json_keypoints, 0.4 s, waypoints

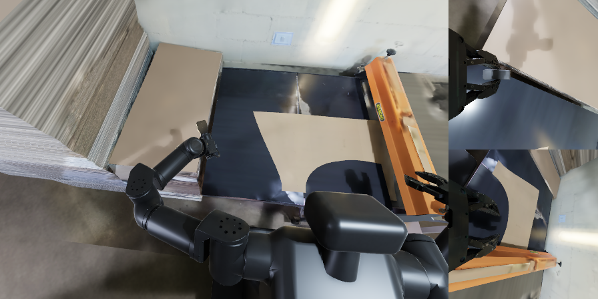R 365 -542 259, 71 26 -66, 35 -94 0, 54. L 466 376 81, 31 13 -94, 39 -92 0, 31. Camera 22 236 1054, 43 4 -90, 10 -99 0
{"right": {"points": [280.3, -573.6, 338.1, 352.2, -507.6, 259.1, 377.8, -577.0, 259.1]}, "left": {"points": [428.5, 360.0, 193.9, 475.6, 352.6, 80.9, 455.8, 399.2, 81.0]}}

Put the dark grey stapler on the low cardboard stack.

{"right": {"points": [280.3, -573.4, 338.0, 351.9, -507.1, 258.8, 378.0, -577.6, 258.9]}, "left": {"points": [421.2, 517.6, 187.9, 464.9, 521.2, 75.2, 452.9, 548.0, 75.3]}}
